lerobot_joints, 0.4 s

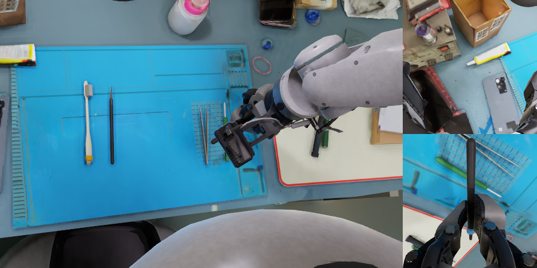R joints -146 75 106 -112 -35 -17 7, 289 -173 62, -9 14 -99, 86 51 -1, 8. L joints 109 -79 -122 -134 51 -30 -61, 356 336 219, 78 -24 -58, -29 -96 -1, 121. Camera 141 191 852, 15 -33 -93, -6 -94 33
{"right_j1.pos": -145.9, "right_j2.pos": 74.6, "right_j3.pos": 105.6, "right_j4.pos": -111.9, "right_j5.pos": -35.3, "right_j6.pos": -16.6, "right_j7.pos": 7.3, "right_grip.pos": 6, "left_j1.pos": 108.7, "left_j2.pos": -79.4, "left_j3.pos": -121.6, "left_j4.pos": -133.6, "left_j5.pos": 51.1, "left_j6.pos": -30.0, "left_j7.pos": -60.7, "left_grip.pos": 100}

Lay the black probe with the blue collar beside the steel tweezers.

{"right_j1.pos": -147.7, "right_j2.pos": 81.7, "right_j3.pos": 109.1, "right_j4.pos": -107.7, "right_j5.pos": -46.8, "right_j6.pos": -21.5, "right_j7.pos": 1.4, "right_grip.pos": 1, "left_j1.pos": 108.7, "left_j2.pos": -79.4, "left_j3.pos": -121.6, "left_j4.pos": -133.6, "left_j5.pos": 51.1, "left_j6.pos": -30.0, "left_j7.pos": -60.7, "left_grip.pos": 100}
